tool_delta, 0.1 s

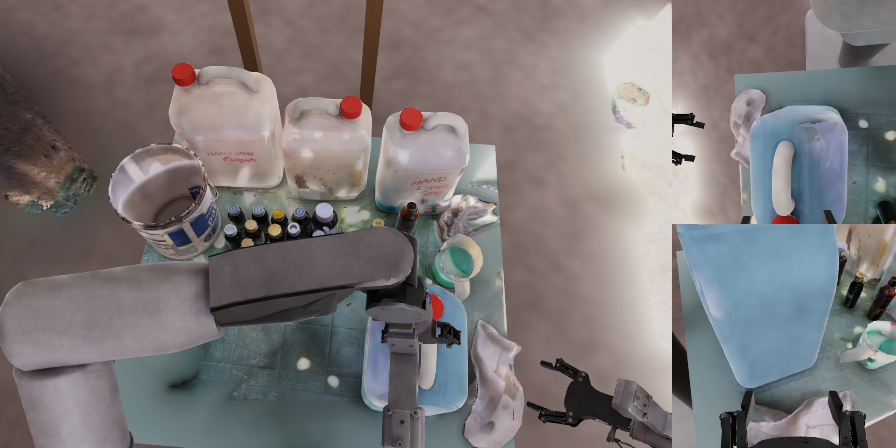R 363 866 74, -76 52 40, 46 0 89, 69. L 126 697 122, 26 96 -6, -96 27 9, 70. Camera 1109, 0 91 41, 100 0 0

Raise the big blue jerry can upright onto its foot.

done
